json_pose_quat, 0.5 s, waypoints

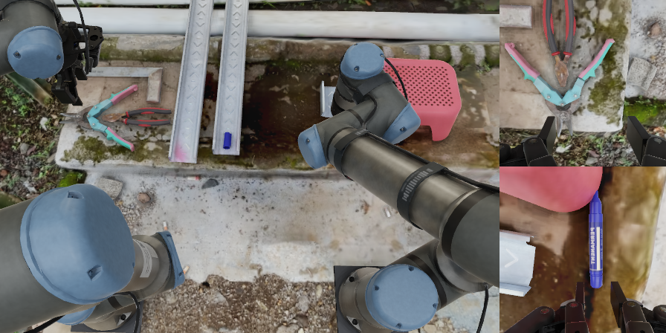R 418 -255 58, 1 -7 -100, -99 -16 0, 26. L 437 370 215, -7 6 -100, -100 -5 7, 66. Camera -34 -37 973, 36 2 -93, 2 -100 -1
{"right": {"position": [0.418, -0.255, 0.058], "rotation": [0.023, 0.760, -0.649, 0.026], "gripper": 0.026}, "left": {"position": [0.437, 0.370, 0.215], "rotation": [0.002, 0.723, -0.689, -0.048], "gripper": 0.066}}

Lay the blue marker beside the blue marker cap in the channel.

{"right": {"position": [0.416, -0.260, 0.006], "rotation": [0.023, 0.760, -0.649, 0.025]}}
